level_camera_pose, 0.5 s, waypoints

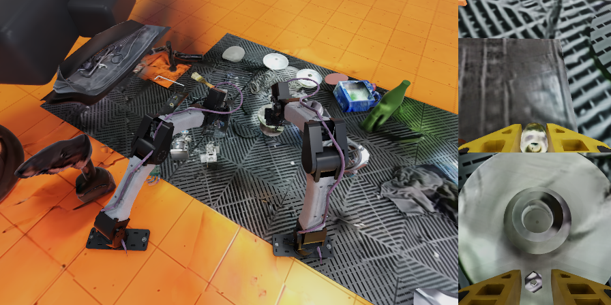R 208 779 660, 2 86 51, 100 -1 -3, 21. L -8 827 750, 29 66 69, 95 -14 -27, 17. Camera 848, 2 84 54, 100 -2 0
R552695415502586551600499497021 L498707437529566569595486473017

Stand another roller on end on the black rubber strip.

R542684415505584555600499492020 L491696435525571566596488476011
